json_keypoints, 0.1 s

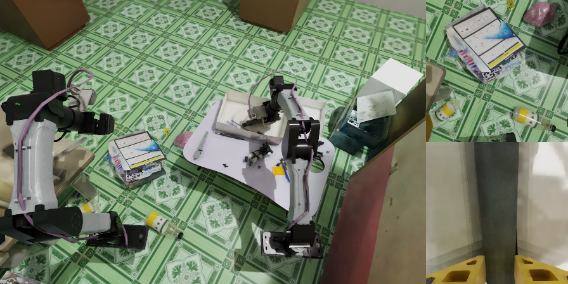R 539 -250 23, 17 17 -97, 95 24 21, 19. L 274 351 310, 45 -2 -89, -2 -100 1, 94. Camera -127 -47 896, 52 3 -85, 5 -100 -1
{"right": {"points": [518.7, -270.2, 140.0, 520.9, -254.9, 19.4, 557.7, -245.6, 27.5]}, "left": {"points": [219.4, 353.4, 417.2, 272.6, 294.2, 310.8, 274.4, 408.6, 309.5]}}

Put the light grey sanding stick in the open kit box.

{"right": {"points": [518.2, -270.8, 146.6, 530.3, -253.4, 28.0, 549.2, -248.7, 32.3]}, "left": {"points": [219.4, 353.4, 417.3, 272.7, 294.2, 310.9, 274.4, 408.5, 309.6]}}
